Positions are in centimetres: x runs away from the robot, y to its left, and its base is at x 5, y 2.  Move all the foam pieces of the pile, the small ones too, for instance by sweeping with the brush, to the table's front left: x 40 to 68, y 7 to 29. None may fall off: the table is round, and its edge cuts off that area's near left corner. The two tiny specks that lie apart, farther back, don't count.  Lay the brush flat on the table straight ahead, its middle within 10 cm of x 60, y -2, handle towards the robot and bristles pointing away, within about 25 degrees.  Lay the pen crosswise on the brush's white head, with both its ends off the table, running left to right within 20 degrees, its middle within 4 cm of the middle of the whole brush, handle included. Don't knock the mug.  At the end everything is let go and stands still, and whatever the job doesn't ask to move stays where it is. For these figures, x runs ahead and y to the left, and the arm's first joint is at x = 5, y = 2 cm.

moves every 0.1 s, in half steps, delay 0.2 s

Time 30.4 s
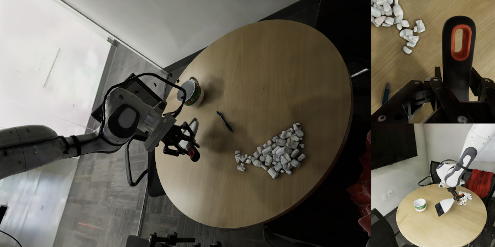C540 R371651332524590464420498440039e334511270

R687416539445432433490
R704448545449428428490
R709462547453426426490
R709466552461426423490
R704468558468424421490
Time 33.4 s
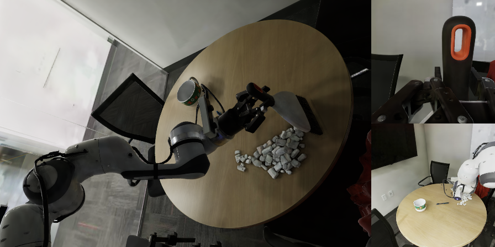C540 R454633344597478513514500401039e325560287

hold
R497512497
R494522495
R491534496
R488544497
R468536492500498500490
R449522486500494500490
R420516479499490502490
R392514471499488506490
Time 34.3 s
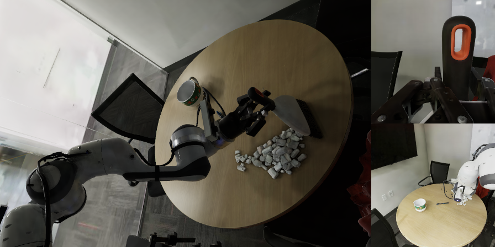C540 R453636342597478513514500401039e324561286

R373512466498486508490
R365508463498486510490
R365504463497488512490
R369502460497488512490
R372500461497490512490
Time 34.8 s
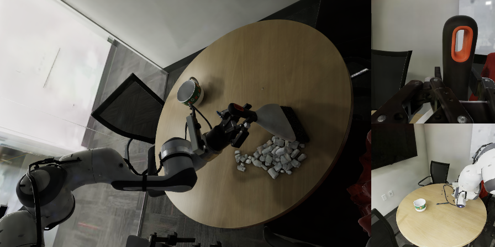C540 R435638339595478521522500402039e311559284

R375498465497492512490
R374498467495494511490
R375496469497496512490
R375496471497498512490
R374496473497500512490
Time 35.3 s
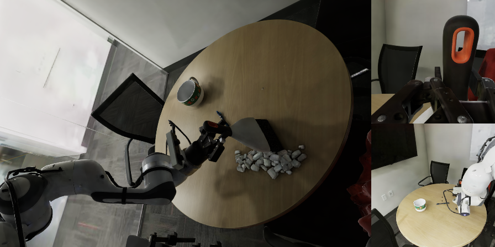C540 R412639335594482528529500404039e298550278

R374496477496502509490
R374496482494504508490
R373498488493508510490
R375500495491508509490
R374502506491510509490
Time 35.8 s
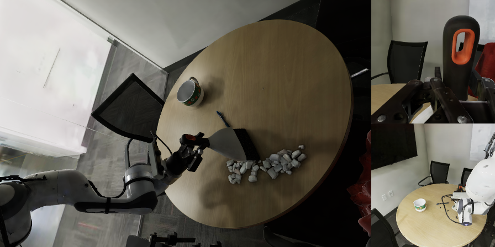C540 R390639332594486530530502405039e290542271

R372506516491512509490
R371506522494514508490
R373506523494514508490
R373504523494516508490
R373502523494516508490
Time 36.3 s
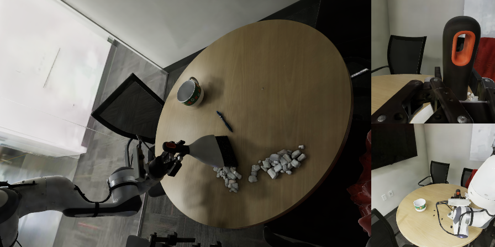C540 R367640333596490525526502403039e285538267

R373502528494518508490
R373502532492520507490
R375502537492522507490
R378504541493524506490
R383508545494524504490
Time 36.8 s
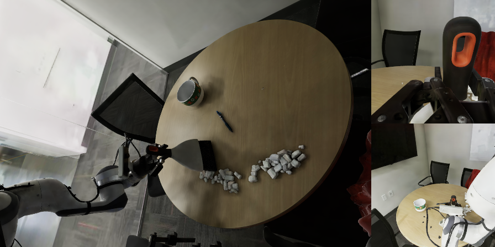C540 R344640336599495516516502401039e282540265

R383510548494526504490
R393514550494526504490
R401514549494526504490
R431514541495520502490
R460514530495514502490
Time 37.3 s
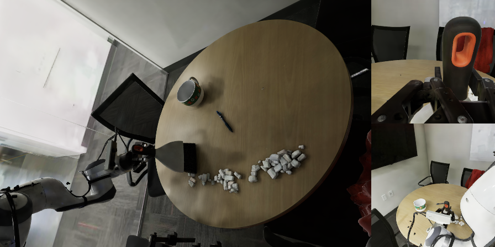C540 R322638341600499503503502400039e280549266

R484500521495510502490
R498482514495508502490
R502444510496506505490
R505408504496506505490
R503414503494504504490
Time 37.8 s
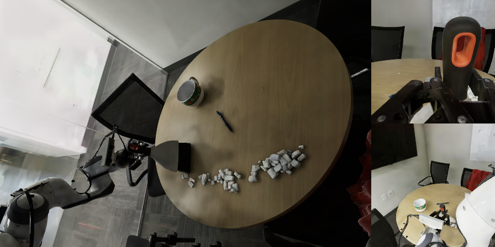C540 R316638345600498497497502400039e280558267

R505432502494502504490
R506456501493500501490
R509476500494500499490
R509484500494500499490
R506486501494498499490
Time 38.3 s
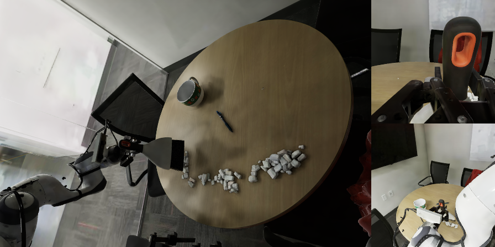C540 R315629345600500495495503400039e281552267

R505484504
R502486505
R498490504
hold
hold
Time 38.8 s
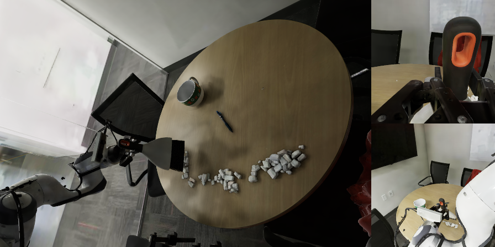C540 R316627345600499495495500400039e281550267

R502506501
R504508502
R504506502
R501504503
R498504504
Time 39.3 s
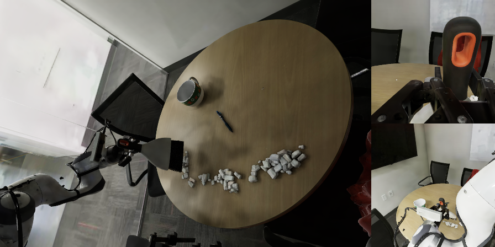C540 R316627345600499495495499400039e281549267

R498504504
R498504504
R498504504
R498504504
R498504504
R498502504
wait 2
R516502490502506501490
R533502480502510501490
R581500449501522503490
R623500418502534505490
R663496390501544507490
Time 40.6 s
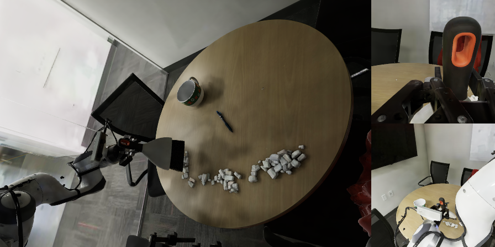C540 R319628344600499493493500400039e283548268

R683488375502550510490
R689484366503552512490
R688482359505552513490
R682482357506552511490
R677484354508552512490
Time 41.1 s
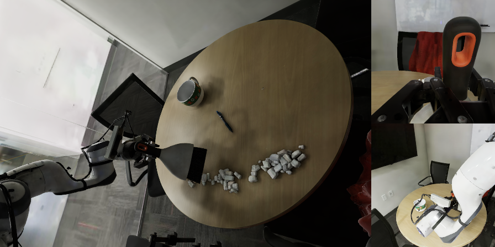C540 R351629328594501466466500406039e295539273

R672486355508550512490
R670488356508550510490
R662488358508550510490
R654490366509550509490
R622504387509542509490
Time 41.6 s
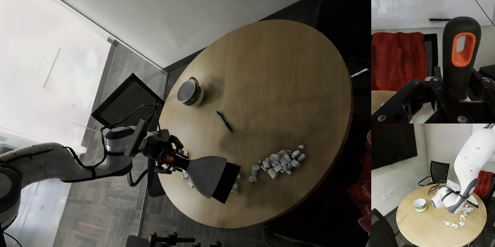C540 R387627306579505439439500420039e312530277

R595518407509536509490
R546544438506522507490
R511562461505514504490
R489564480502506501490
R480562491
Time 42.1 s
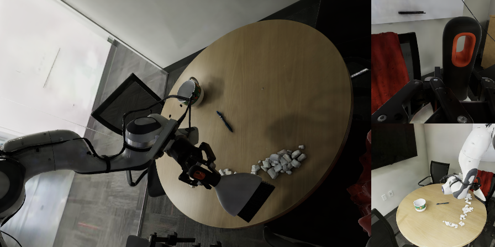C540 R407630291566511426425500434039e325528279

R459546517503502499490
R444530540504500500490
R418520564505498502490
R396516578505496502490
R381510577504496502490
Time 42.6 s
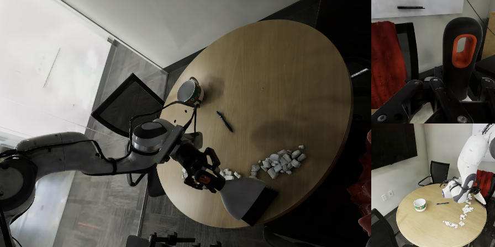C540 R403639292567512427426500433039e324533281

R374506574504496502490
R373504565502494501490
R374502559502494501490
R375502553502492501490
R374502550502492501490
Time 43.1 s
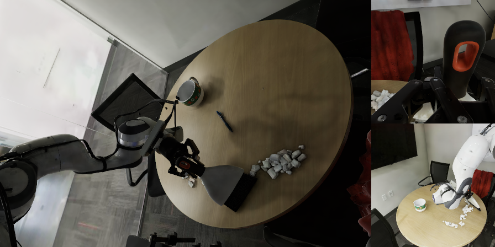C540 R383640307572517433432500427039e317535281

R372500545502492501490
R370500544502490501490
R369500541502488501490
R369500541502488501490
R370500539502486501490
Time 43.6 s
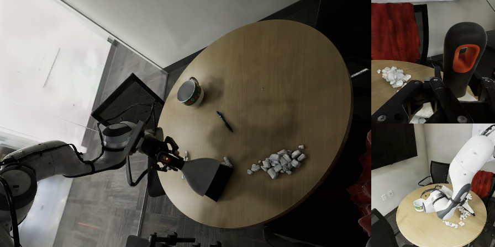C540 R360640318578521441440500420039e308538279

R371502538501486503490
R371502538501484503490
R372502540499482502490
R373502543499478502490
R374500545497476501490
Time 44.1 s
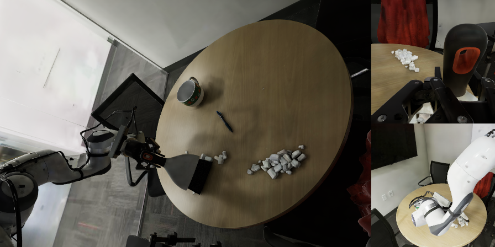C540 R336640327584525453451501413039e299541276

R377500547497474501490
R381500549497472503490
R413500537496480500490
R442498526494486499490
R472488513495494498490
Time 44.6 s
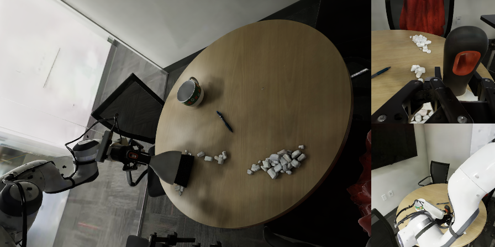C540 R313641335590529468466503406039e290547273

R492476507493500497490
R501436498493502497490
R503398493492502498490
R504408491494502499490
R504428486494502499490
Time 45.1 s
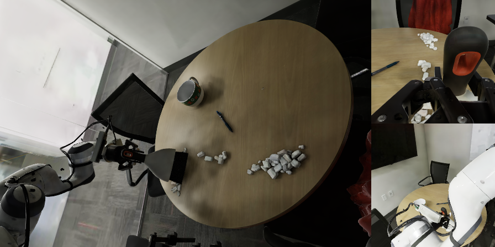C540 R308638338592529473471503404039e287549272

R508454482492500498490
R510476478490500498490
R510484478491500496490
R508486482491500496490
R505484485493500497490
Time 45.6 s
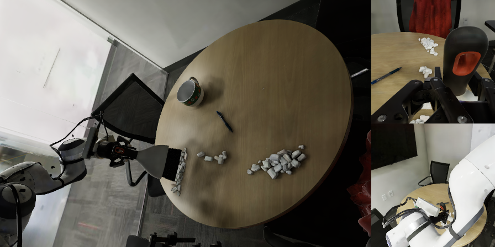C540 R307629339591529472470503405039e288544271

R502484492
R497486497
R498492499
hold
hold
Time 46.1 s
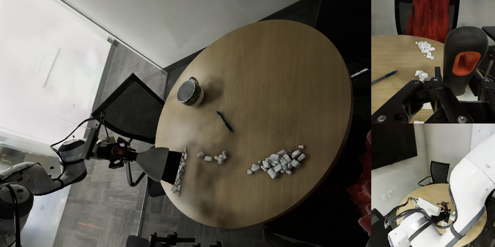C540 R308627337592527471470500405039e288542270

R502504501
R501504503
R501502503
R500502504
R498502504
R498504504
R498504504
R498504504
R498504504
R499504502
R499504502
R498504504
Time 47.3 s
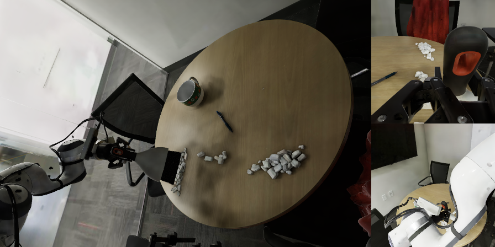C540 R309627337592527471470500405039e288541270

R498504504
R518504499501500503490
R539502496
R599502486502496505490
R653502473503492508490
R720496456503490512490
R764490434503492517490
R787486416504492520490
R792486401505490522490
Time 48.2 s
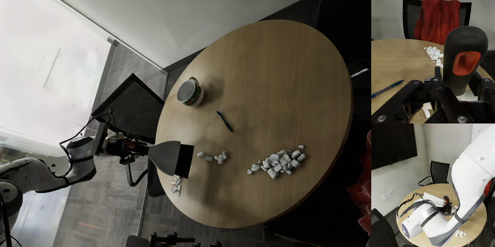C540 R330629339594526476475500403039e295533271

R784490395506488525490
R772494396506488525490
R761498400508488526490
R756500408508488526490
R746504415509490524490
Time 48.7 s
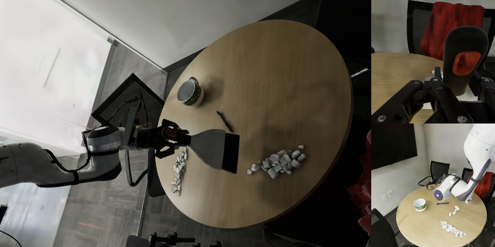C540 R389627330593532483482498402039e317512268

R737506424509490524490
R697508439510492522490
R660510452510494518490
R600536473509496513490
R556562493508496510490
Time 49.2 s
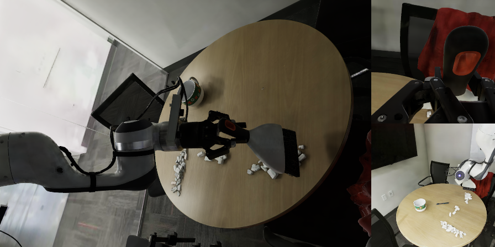C540 R440626316591541490490497401039e339506266

R517580506509498509490
R500590509508498506490
R481578509509502504490
R468564507508504506490
R420542501510512507490
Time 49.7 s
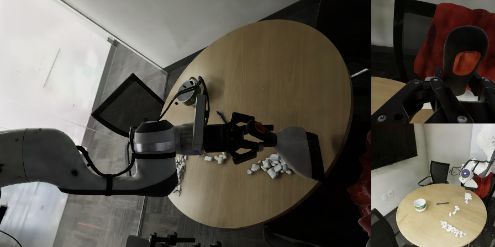C540 R452634313589544492492496400039e346510268

R379522495511520509490
R336508489511526509490
R300504481508528512490
R283500473507528514490
R283496469504526515490
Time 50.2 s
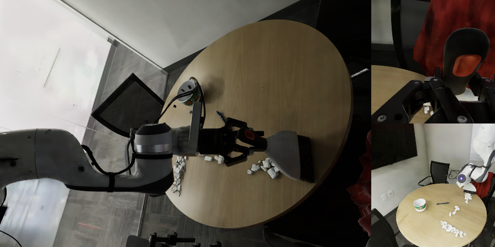C540 R438640315588545487486500401039e342513271

R289494471503524517490
R296494475501524516490
R301496484501522516490
R303500493502522514490
R305502508503520512490
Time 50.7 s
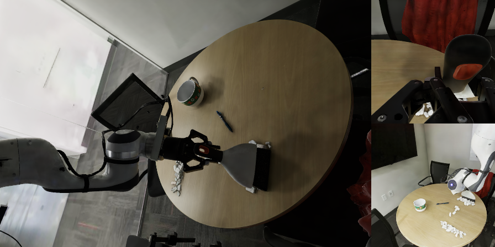C540 R397641315582551476472501404039e329508267

R306504521503518512490
R307502528504518511490
R309504533504518511490
R313506542504518511490
R317506548505518509490
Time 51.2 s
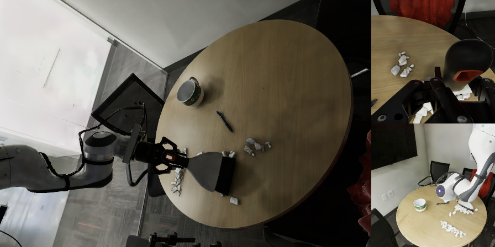C540 R362641320576557471464500407039e320509266

R322508562505518509490
R323510569504518506490
R335510576504516506490
R347512579504516506490
R388512561502514505490
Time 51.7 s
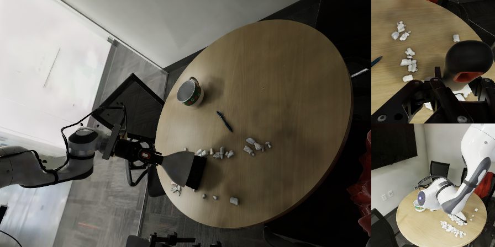C540 R333640330572562469460500408039e312515269

R424512542500514504490
R458500520498512504490
R474488508500510504490
R481448498499508506490
R485408489499508506490
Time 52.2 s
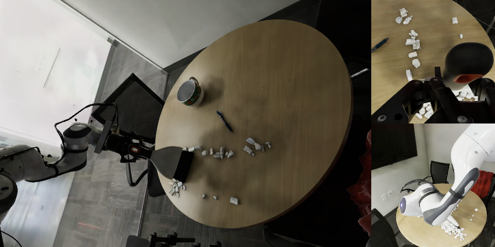C540 R318640340571563467457502410039e305525273

R488414483498508505490
R487432481498506505490
R488460479498504505490
R488482477498504505490
R489492475496504505490
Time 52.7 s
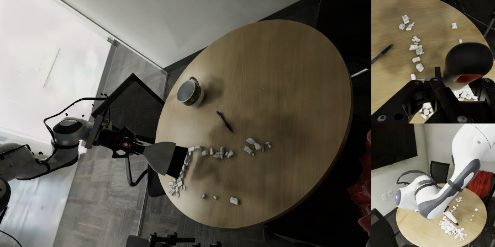C540 R317630342570563467455503411039e306522271

R490494473496504505490
R492492479498504505490
R496490485
R500490491
R502494496
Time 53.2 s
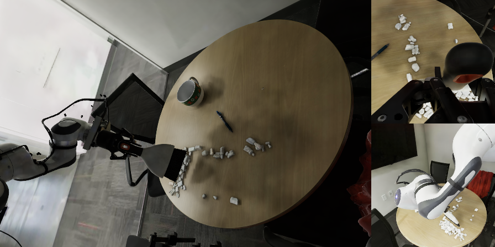C540 R315630340569563465455501411039e306521271

hold
hold
R499506502
R498506504
R498506505
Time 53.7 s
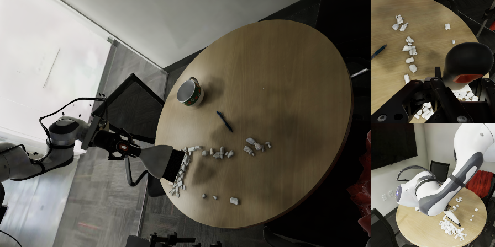C540 R316628338568564464454500411039e308519270

R498504505
R498504505
R498504505
R498504505
R498504505
R498504505
R498504505
R498504504
R498504504
hold
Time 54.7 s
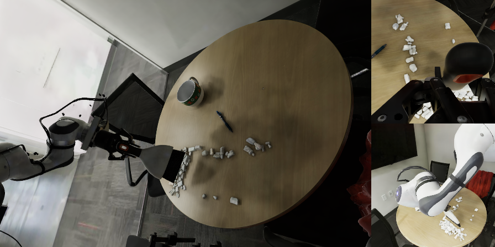C540 R316628338568565465454500411039e308519270

hold
hold
hold
hold
hold
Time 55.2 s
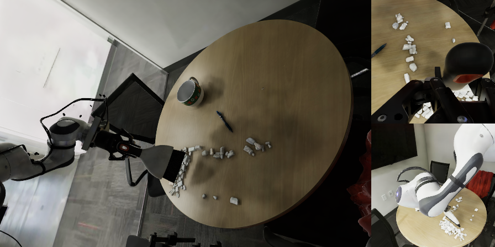C540 R315629339568565465454500411039e307519270

hold
R503498499
R503498499
R523498497498496499490
R543498498500494500490
R601496496500486500490
R651496492501478503490
R696492484499470506490
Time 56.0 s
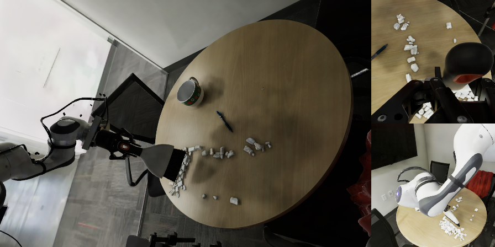C540 R317629340568564466454501411039e309519270

R718486475498466510490
R724480466497464512490
R721480460497462512490
R712482456497462512490
R704484457496462514490
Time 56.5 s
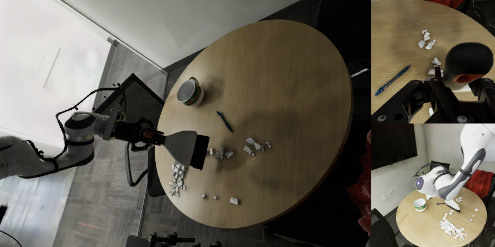C540 R354630343573565478468503405039e320510267

R697486458496462514490
R696488462496460514490
R694490466495460511490
R690492468495462511490
R660498472495466511490
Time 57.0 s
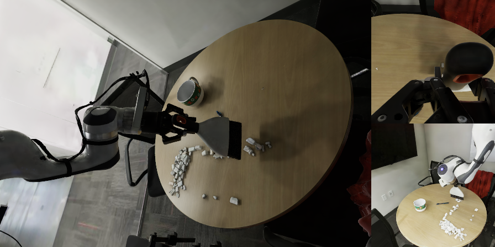C540 R396629340574567493488503401039e335502261

R633504478495470511490
R580534484496476509490
R540566490497482507490
R508578497496488505490
R494578504498492504490
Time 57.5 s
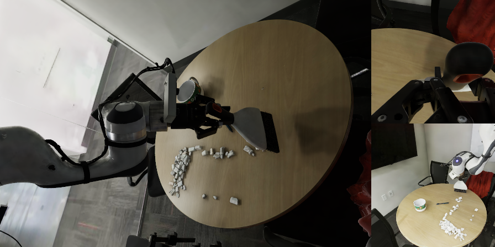C540 R426629336572570503503502400039e347502259

R472556505500492504490
R452532500501492503490
R417512495502490505490
R382504488501488507490
R358504479500488509490
